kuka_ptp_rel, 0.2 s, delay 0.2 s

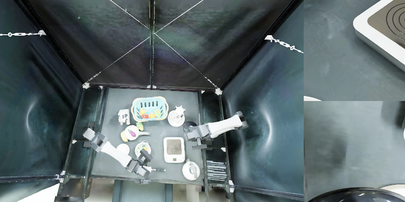R joints 13 59 51 -83 12 -82, 39 -320 132, 20 3 -98, -15 99 0, 23. L joints -30 130 102 -45 -55 -70, -152 -8 48, 61 -57 -55, -68 -73 -1, 6. Camera -268 -30 1331, 39 1 -92, 2 -100 0

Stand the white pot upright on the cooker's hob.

R: GRIP(0.0)
L: PTP_REL {A1 1.45, A2 1.74, A3 7.88, A4 3.47, A5 1.71, A6 10.84}
L: GRIP(0.0)
